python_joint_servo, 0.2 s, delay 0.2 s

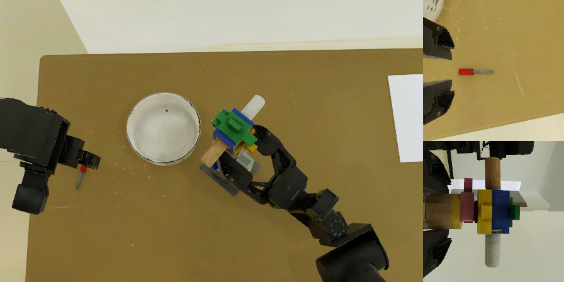R joints 0 -26 37 -70 -30 -53 24, 417 -78 199, 68 69 26, 71 -70 1, 47. L joints -59 43 -69 -78 -77 -70 -38, 443 237 72, 9 -4 -99, 36 93 -1, 30. Camera 154 -16 1156, 27 -3 -96, -10 -100 0
right.servo_j([-0.004, -0.460, 0.645, -1.216, -0.520, -0.928, 0.414])
right.gripper.move(0.047)
left.servo_j([-1.025, 0.743, -1.209, -1.364, -1.345, -1.224, -0.664])
left.gripper.move(0.030)

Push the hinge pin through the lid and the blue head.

right.gripper.move(0.002)
left.servo_j([-1.026, 0.732, -1.216, -1.339, -1.351, -1.225, -0.661])
left.gripper.move(0.029)
